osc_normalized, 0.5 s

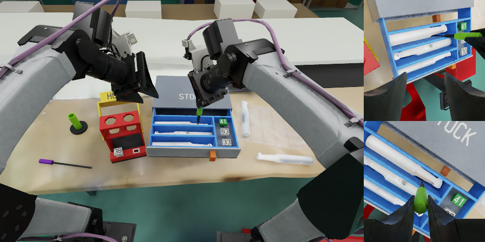R 342 -43 222, 47 36 -80, 60 -80 -1, 17. L 310 109 267, 51 -49 -71, -9 -85 52, 52. Camera -69 -6 628, 64 3 -77, 7 -100 2

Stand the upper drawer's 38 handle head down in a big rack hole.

[0.040, 0.030, 0.027, 0.019, -0.013, -0.536, 1.00, 0.024, -0.032, -0.140, 0.047, -0.176, -0.514, -0.21]
